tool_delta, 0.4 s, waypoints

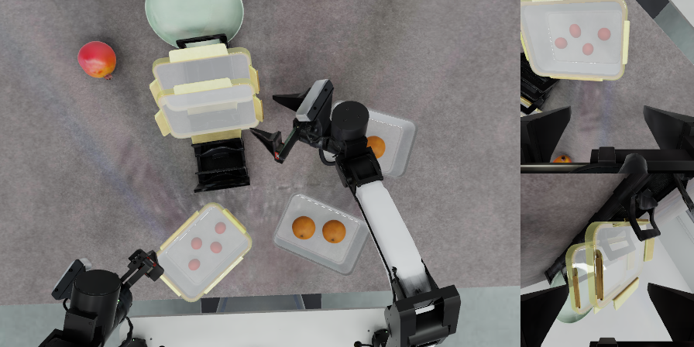R 13 745 89, -86 36 35, -50 -49 -72, 92. L -235 683 -212, 5 98 21, -71 18 -68, 92. Camera 856, 0 100 -4, 100 0 0

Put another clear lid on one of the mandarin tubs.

R503497513500500501459 L498493498504499500501
